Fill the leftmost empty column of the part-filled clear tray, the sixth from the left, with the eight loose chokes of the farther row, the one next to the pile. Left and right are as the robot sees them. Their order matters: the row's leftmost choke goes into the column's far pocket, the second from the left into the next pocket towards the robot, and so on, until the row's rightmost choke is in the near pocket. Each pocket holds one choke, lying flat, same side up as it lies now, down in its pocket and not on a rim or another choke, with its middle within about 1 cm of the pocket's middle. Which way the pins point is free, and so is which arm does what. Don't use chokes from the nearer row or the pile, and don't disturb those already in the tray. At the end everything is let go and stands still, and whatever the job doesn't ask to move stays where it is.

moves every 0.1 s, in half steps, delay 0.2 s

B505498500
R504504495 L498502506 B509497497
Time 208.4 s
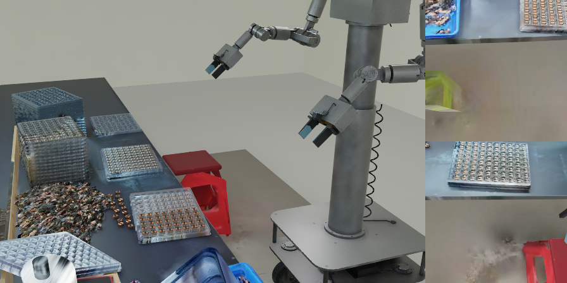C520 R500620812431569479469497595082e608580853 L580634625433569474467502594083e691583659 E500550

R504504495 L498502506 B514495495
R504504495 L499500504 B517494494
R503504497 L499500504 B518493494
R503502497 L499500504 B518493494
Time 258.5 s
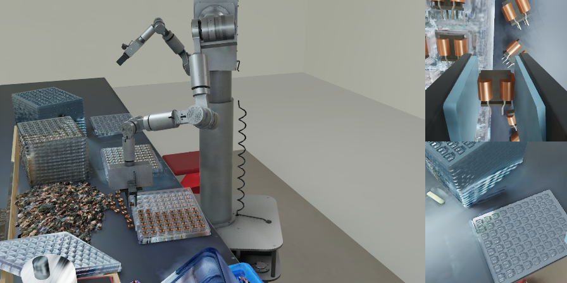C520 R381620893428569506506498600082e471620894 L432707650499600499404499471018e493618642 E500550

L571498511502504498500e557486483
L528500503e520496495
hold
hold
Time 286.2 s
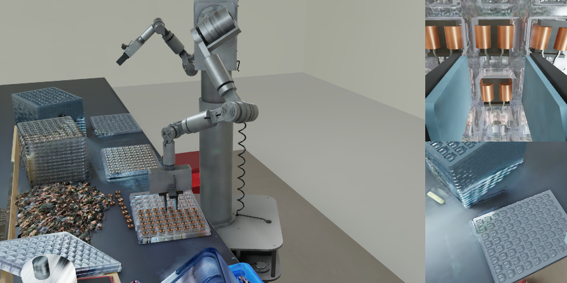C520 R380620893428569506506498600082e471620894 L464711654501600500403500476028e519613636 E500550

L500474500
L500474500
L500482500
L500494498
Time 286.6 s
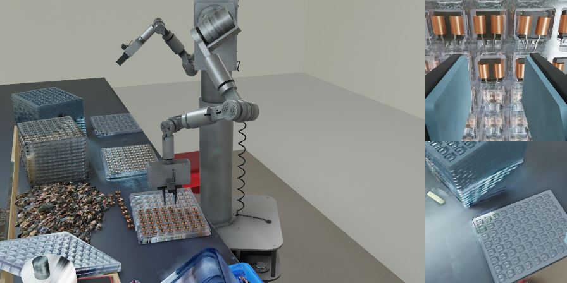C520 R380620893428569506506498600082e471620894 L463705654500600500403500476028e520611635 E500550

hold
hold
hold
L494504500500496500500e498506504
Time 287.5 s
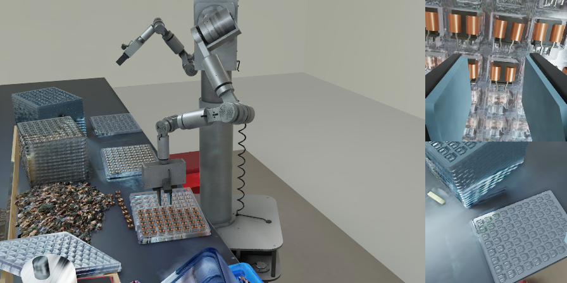C520 R380620892428569506506498600082e471620894 L456706652499600497408498462028e515615639 E500550

L378506539502456502500e393542570
L372492553502460502500e385530575
L375482565504462502500e383516575
L389474567506468500500e393500566
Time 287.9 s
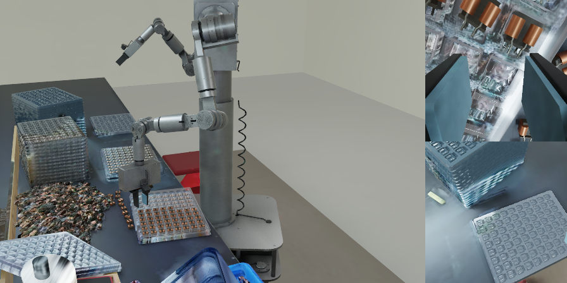C520 R380620892428569506506498600082e471620894 L433709658499600496425497434028e495624652 E500550

L403468564506476500500e406492558
L428470551504484502500e432488543
L457480532502492502500e461492526
L485494513e482496511
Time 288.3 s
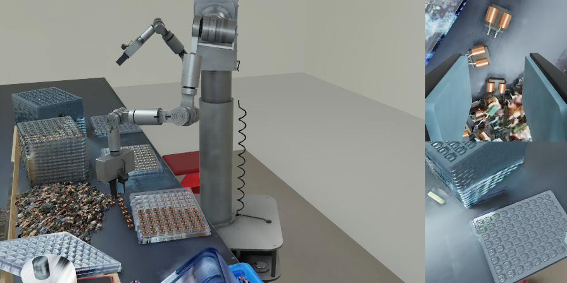C520 R380620892428569506506498600082e471620894 L411704671500600499442499419028e475625665 E500550

L496500504
hold
hold
hold
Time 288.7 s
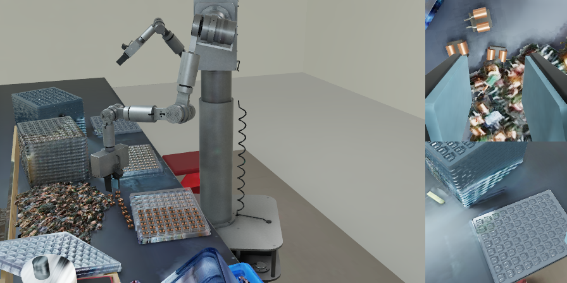C520 R380620893428569506506498600082e471620894 L407702674500600500443500418028e470624668 E500550

L500512500
L498524502500502498500
L498528502500506498500
L496526502e498508538
L498528502500504500500e498508546
L498528506502504500500
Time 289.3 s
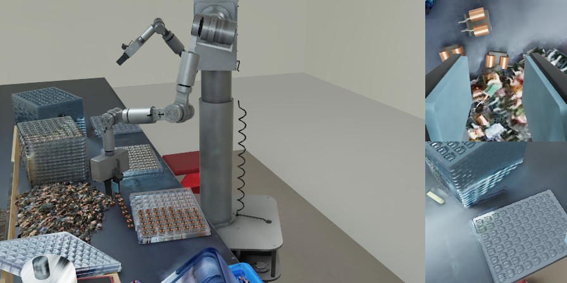C520 R380620893428569506506498600082e471620894 L407707674501600499441500419028e469624670 E500550

L496526502
L496522500500504500500e493500526
L500524502e495502532
L498526506
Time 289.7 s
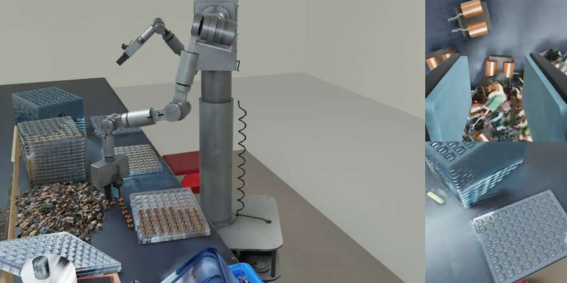C520 R380620893428569506506498600082e471620894 L406713674501600500439500421028e467624675 E500550

L500518502
L500512500
L500510500
L500506500e499502522
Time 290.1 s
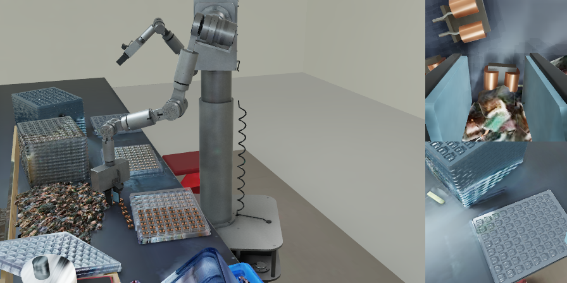C520 R380620893428569506506498600082e471620894 L406717675501600500438501421028e466624679 E500550

L500502500500500500486e501502522
L498500504502498500486
L500500500500500500494
hold
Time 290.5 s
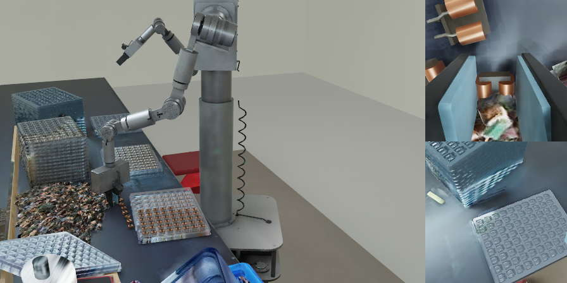C520 R380620893428569506506498600082e471620894 L406718675501600500438501421019e465624682 E500550

hold
hold
L500488500500500500506
L500476500
L498474500
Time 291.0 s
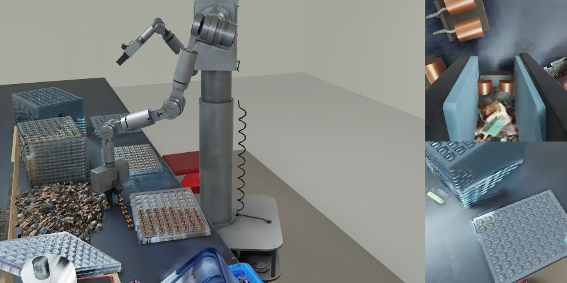C520 R380620893428569506506498600082e471620894 L406717675501600500438501421018e465624682 E500550

L500480500
L508480500500506502500e515508515
L516480497500512502500e523512513
L518482497500512500500
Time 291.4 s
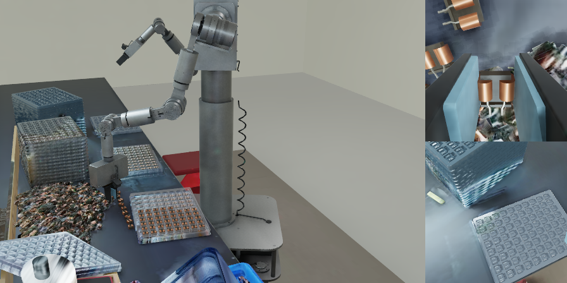C520 R380620893428569506506498600082e471620894 L405712674500600500437500422018e467625682 E500550

L518482495500512500500
L512488497500508500500
L512488495500508500500
L516482495500512500500
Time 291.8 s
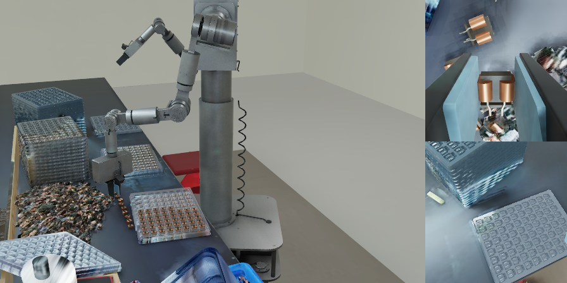C520 R380620893428569506506498600082e471620894 L409708674500600500431500427018e472627683 E500550

L518482495500512500500
L518482495500512500500
L512488497500508500500
L512488497500508500500
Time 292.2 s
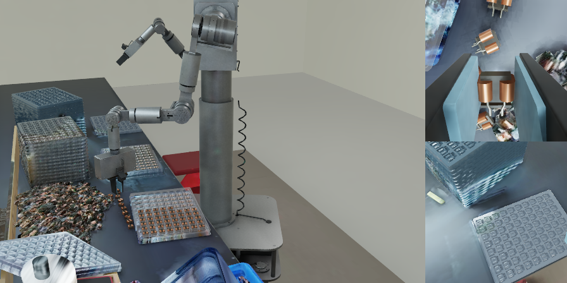C520 R380620893428569506506498600082e471620894 L412704673500600500425500434018e475628682 E500550

L516482495500512500500
L518482493500512500500
L518482495500512500500
L512488497500508500500
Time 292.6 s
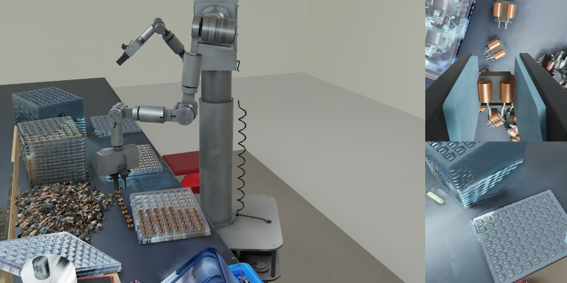C520 R380620893428569506506498600082e471620894 L415700672500600500420500440018e478629681 E500550

L504496498
hold
hold
hold
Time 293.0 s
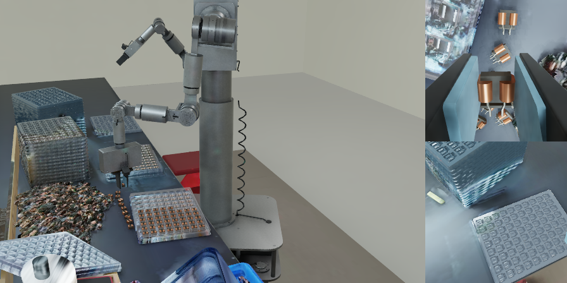C520 R380620893428569506506498600082e471620894 L417698672500600500418500443018e480630679 E500550

L508506492498500500500e510502494
L525516471494502502500e533506473
L552528444490506504500e566508447
L577534428488510505500e591502426
L599534427488514503500e608490411
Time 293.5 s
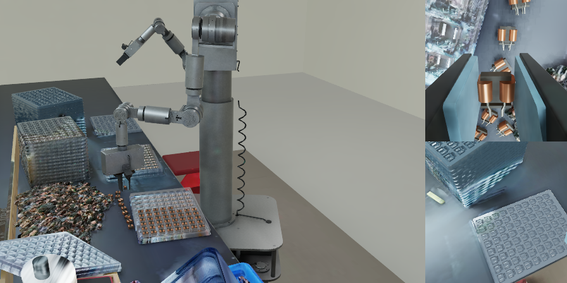C520 R380620893428569506506498600082e471620894 L420700667498600497417497445018e486630675 E500550

L613528439490520500500e616472403
L626520458496524498500e614456401
L627514480502528496500e602442407
L628506498508526492500e582436416
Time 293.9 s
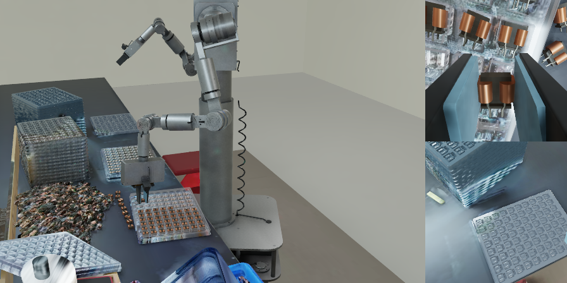C520 R380620893428569506506498600082e471620894 L441706654494599491411491456018e507626657 E500550

L615500515510522490500e561438431
L593498518510518490500e540450448
L559498513506510494500e523470471
L522498503e510490490
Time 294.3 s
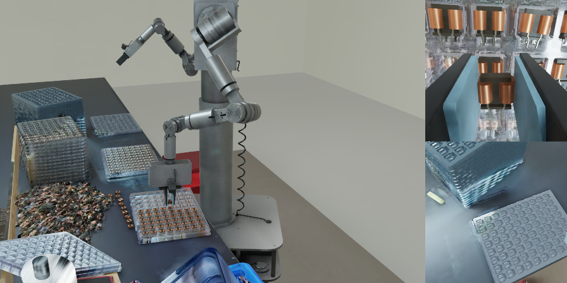C520 R380620893428569506506498600082e471620894 L465707655498600498404497472018e524614640 E500550

L504500502
hold
hold
hold
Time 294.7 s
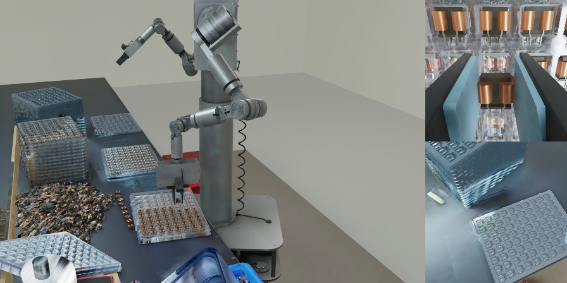C520 R380620892428569506506498600082e471620894 L470707657500600499403500475018e527611637 E500550

L500502500
L500504500
L500506500
L500506500
L500506500
L500506500
L500504500
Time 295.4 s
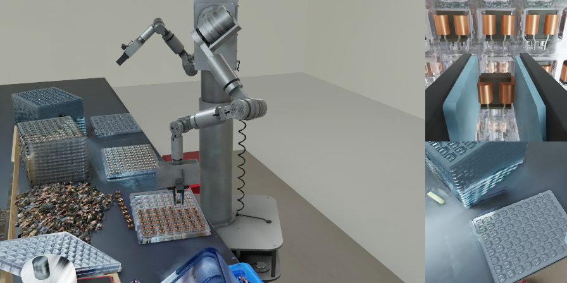C520 R380620892428569506506498600082e471620894 L471708656500600499403500475018e527611637 E500550

hold
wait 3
L498508502
L496516504
L498516502
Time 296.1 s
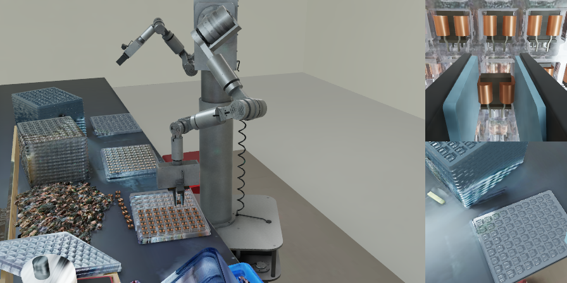C520 R380620892428569506506498600082e471620894 L471708656500600499403500475018e526611638 E500550

L500512500
L500508500
L500504500
L500502500500500500514
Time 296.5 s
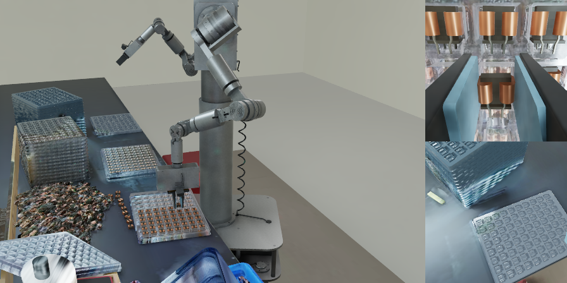C520 R380620892428569506506498600082e471620894 L470711657500600499403500475018e526613639 E500550

L500502500500500500510
hold
hold
hold
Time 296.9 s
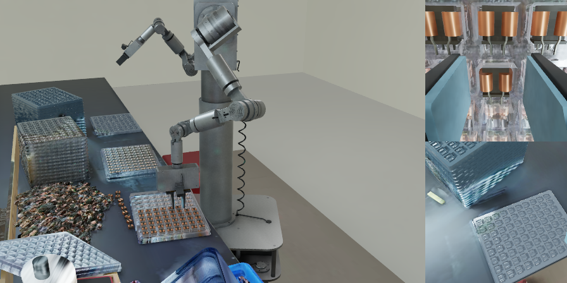C520 R380620892428569506506498600082e471620894 L470712657500600499403500475029e526613639 E500550

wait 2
L500488500
L500476500
L500474500
L500474500
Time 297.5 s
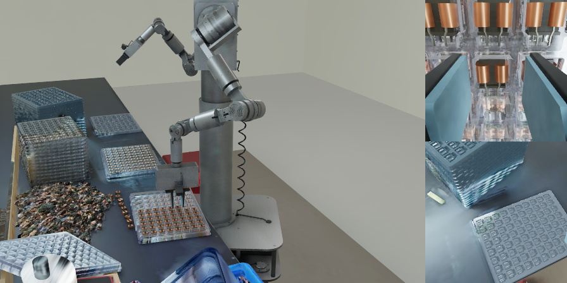C520 R380620892428569506506498600082e471620894 L469710657500600500403499475029e526613639 E500550

L500474500
L500474500
L500486500
L500486500
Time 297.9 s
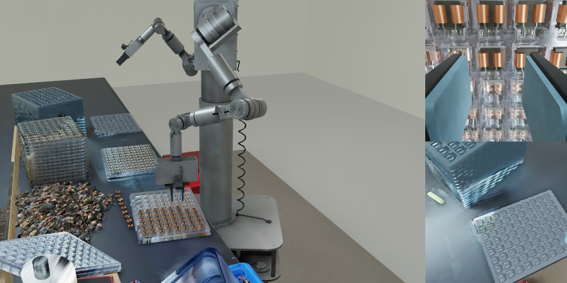C520 R380620892428569506506498600082e471620894 L469704657499600500403499475029e526611637 E500550

L500476500
L500474500
L500474500
L500474500
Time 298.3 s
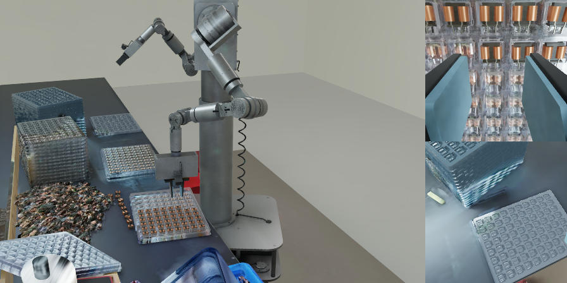C520 R380620892428569506506498600082e471620894 L469699657499600500403499475029e527609635 E500550

L500474500
L500482500
L500494500
hold
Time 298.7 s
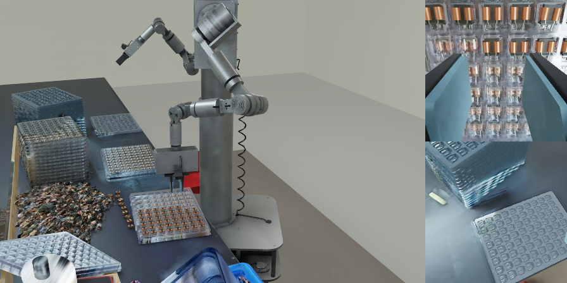C520 R380620892428569505505498600082e472619894 L469695657499600500403499475029e527606634 E500550

R500504500
R500504500
hold
hold
hold
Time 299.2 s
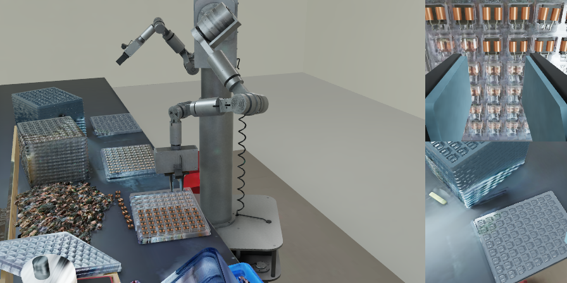C520 R380620892428569505505498600082e472618894 L469694657499600500403499475029e527606634 E500550

hold
L496502498e496502500
L480512493498496500500e486514511
L457524488496492502500e473530523
L434534491494490504500e457544536
L418538493494488504500e442552546
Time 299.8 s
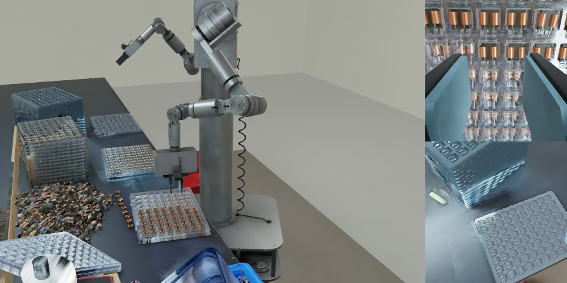C520 R380620892428569505505498600082e472619894 L467696656500600498404500473029e525608636 E500550

L402538504496486504500e424554555
L389536519498486502500e407554564
L377528531500488502500e391546571
L372518547502490502500e383532573
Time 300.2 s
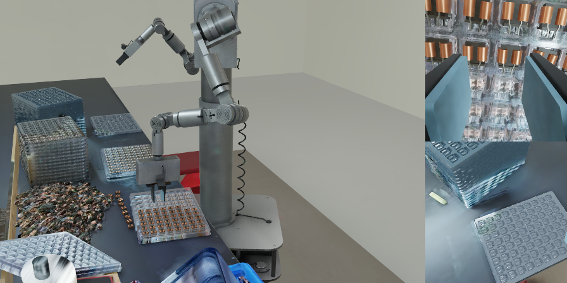C520 R380620892428569505505498600082e472619894 L449705655498600494407496464029e511618646 E500550

L374506561504494500500e379518573
L379494571506498500500e381504573
L385478575506502500500e389490569
L401472572506504500500e400482562
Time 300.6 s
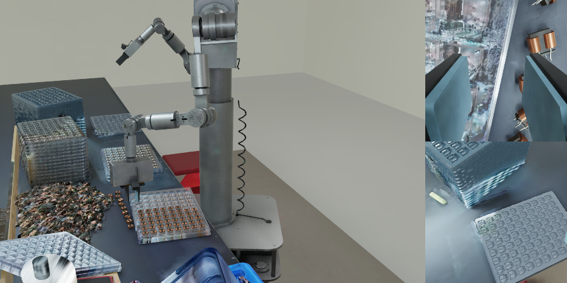C520 R380620892428569505505498600082e472619894 L424709665499600496410498458029e487625662 E500550

L417470563506504500500e418478551
L440472549e438478539
L465482527e467486521
L486492509e486494507
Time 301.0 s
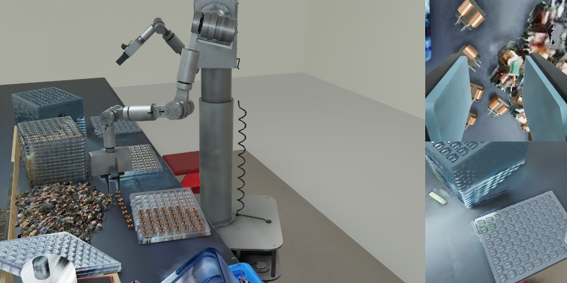C520 R380620892428569505505498600082e473619894 L405704679500600499408500460029e468622674 E500550

hold
hold
hold
hold
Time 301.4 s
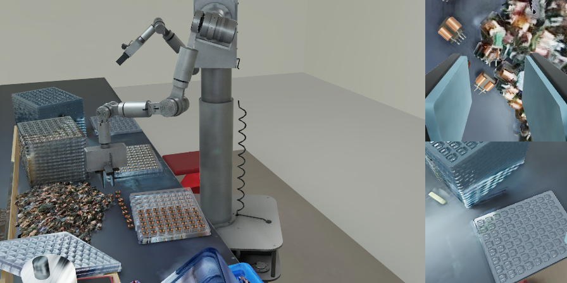C520 R380620892428569505505498600082e473619894 L401702682500600500408500460029e464620676 E500550

L500502500
L500504500
L500504500
L500504500
L500504500
L500504500
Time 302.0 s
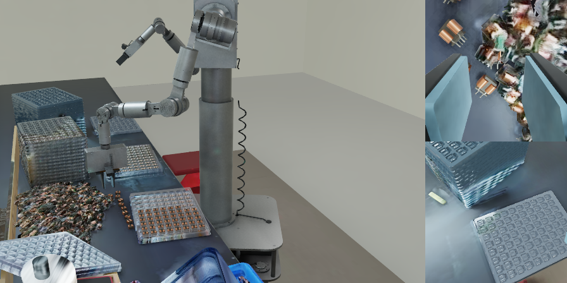C520 R380620892428569505505498600082e473619894 L401703682500600499408500460029e464620676 E500550

L500504500
L500504500
L500504500
hold
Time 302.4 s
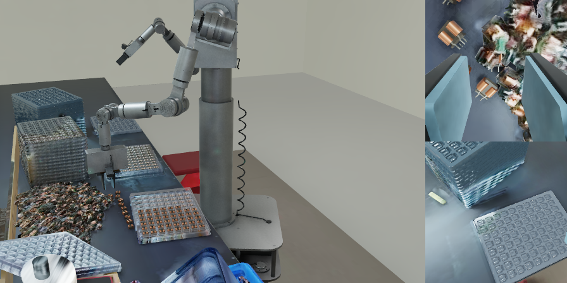C520 R380620892428569505505498600082e473619894 L401704682500600499408500460029e464620676 E500550

hold
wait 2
L498512502500492500500
L498524506500484500500
L500526506500480500500
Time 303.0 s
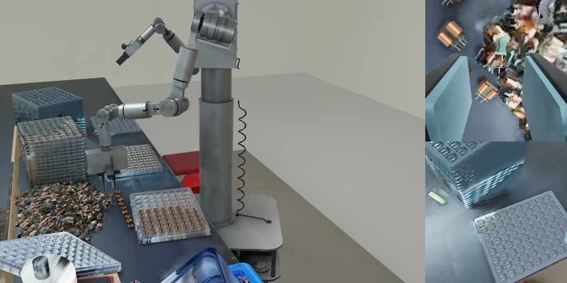C520 R380620892428569505505498600082e473619894 L402705682501600499409500459029e464620677 E500550

L500514504500488500500
L500514502500490500500
L498522502500482500500
L498526506500480500500
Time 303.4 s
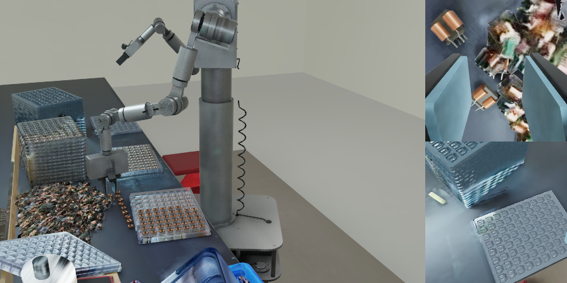C520 R380620892428569505505498600082e473619894 L402710683501600499414500449029e463620679 E500550

L500514504500490500500
L502512502
L500522500
L500518498
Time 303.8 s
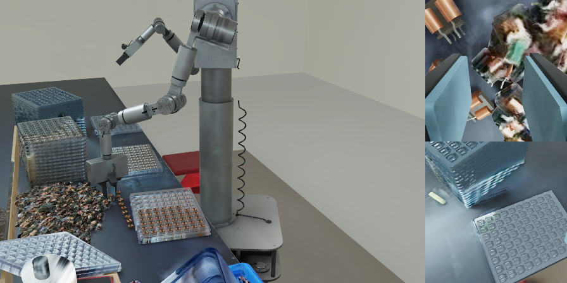C520 R380620892428569505505498600082e473619894 L401714683500600500420500440029e461620681 E500550

L500512500
L500508500
L500504500
L500502500500500500485
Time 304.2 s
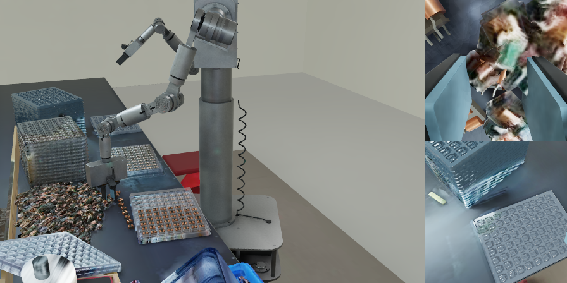C520 R380620892428569505505498600082e473619894 L400717683500600499420499440029e459618682 E500550

L500500500500500500485
L500498500500500500493
L500498500500500500493
L500500500500500500493
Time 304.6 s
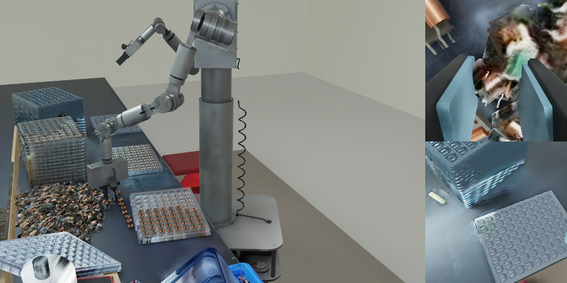C520 R380620892428569505505498600082e473619894 L401718683500600499420500440021e459618682 E500550

L500488500500500500495
L500474500500500500495
L500472500
L498476502502500500506
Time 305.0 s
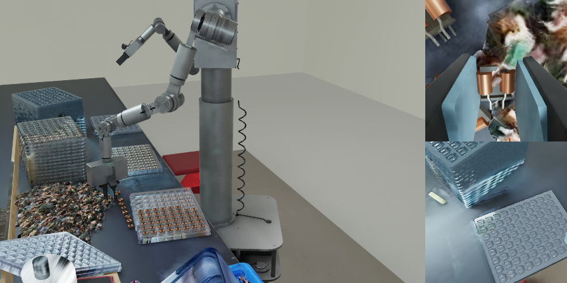C520 R380620892428569505505498600082e473619894 L401717684500600500420500440019e459618682 E500550

L508480498500506500500
L514480495500512500500
L518482493500512500500
L516478493500512500500
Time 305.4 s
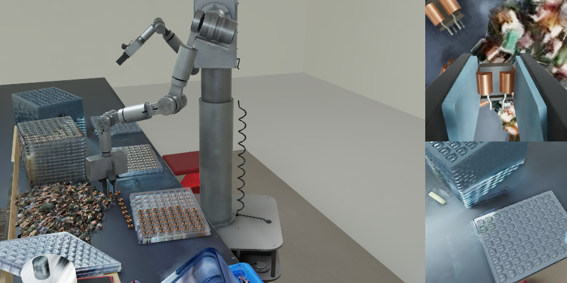C520 R380620892428569505505498600082e473619894 L401711684500600500419500442019e462620681 E500550

L520480495500512500500
L512486495500508500500
L514486495500508500500
L516480495500512500500
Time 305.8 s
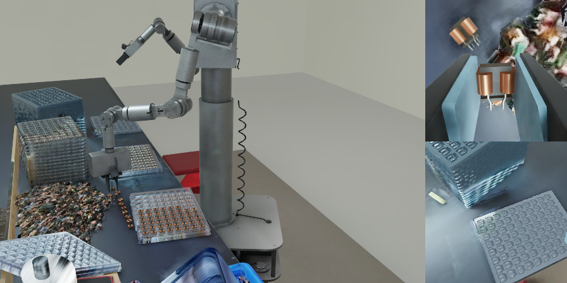C520 R380620892428569505505498600082e473619894 L404707683500600500414500450019e467622678 E500550

L520480495500512500500
L518480493500512500500
L518482493500512500500
L512486495500508500500
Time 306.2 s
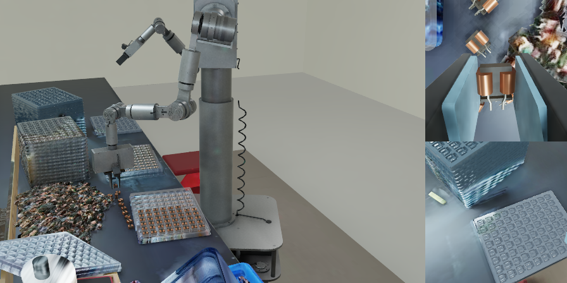C520 R380620892428569505505498600082e473619894 L408702682500600500409500458019e471624675 E500550

L512486495500508500500
L514480495500512500500
L518480495500514500500
L518480493500512500500
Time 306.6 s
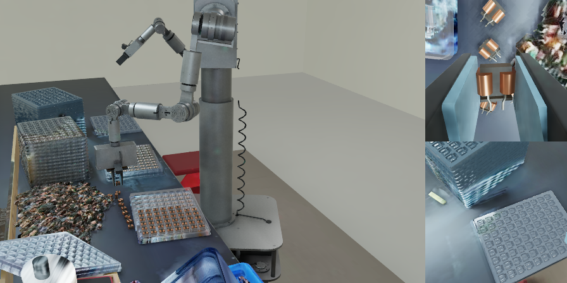C520 R380620892428569505505498600082e473619894 L411699680500600500406500465019e474625673 E500550

L518480493500512500500
L512486495500508500500
L504496498
L500500500
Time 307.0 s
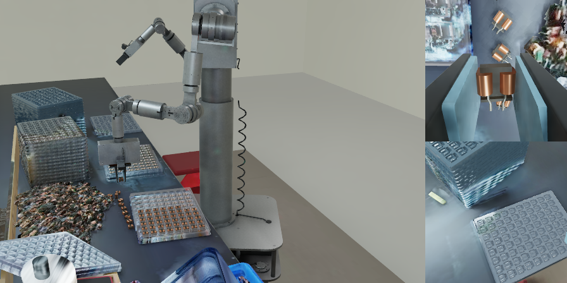C520 R380620892428569505505498600082e473619894 L414695679500600500404500474019e477625670 E500550

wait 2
L510504496e510502496
L531518481498498500500e533504482
L561534465496496500500e563506469
L590544452496496500500e590504456
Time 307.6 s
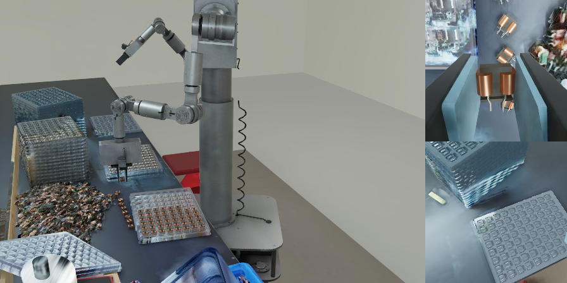C520 R380620892428569505505498600082e473619894 L417696678500600500403500474019e481625668 E500550

L614546445496496500500e610496445
L628540444e619484441
L638530446496500498500e623470438
L640520454e617456439
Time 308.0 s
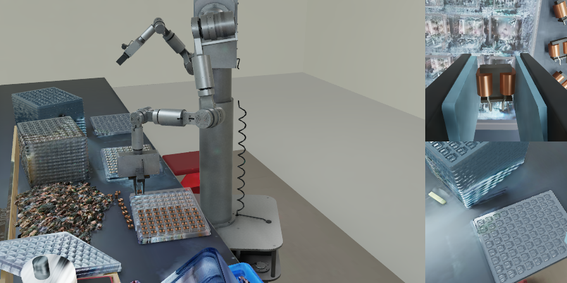C520 R380620892428569505505498600082e473619894 L436704668499600497404498472019e499625659 E500550

L631506468502504498500e605446441
L621496481504506498500e592440448
L604490489504504496500e570446459
L576490495504504496500e549456470
